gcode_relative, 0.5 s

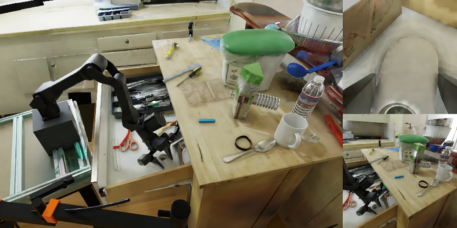R 369 -314 -178, 30 -63 -71, -93 -36 -7, 49. Camera 147 -796 587, 34 66 -68, 89 -46 -1

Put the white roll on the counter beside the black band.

G91 G1 X-0.6 Y-0.4 Z27.3 A-0.1 B-0.1 C0.0 S32.0
